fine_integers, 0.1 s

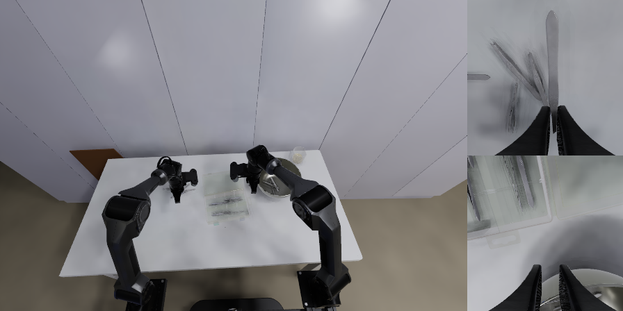R 392 -91 119, 8 4 -100, 100 -6 8, 14. L 389 238 72, 11 13 -99, -98 -15 -13, 5. Camera -85 -7 913, 62 -1 -78, -4 -100 -1
39218,-9125,11888,22598,21401,1392,1382,38937,23840,7247,-22586,19348,10,457

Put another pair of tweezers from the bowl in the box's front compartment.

40045,-11591,12448,23787,20271,1648,1226,38262,20955,7741,-22144,19259,-531,0
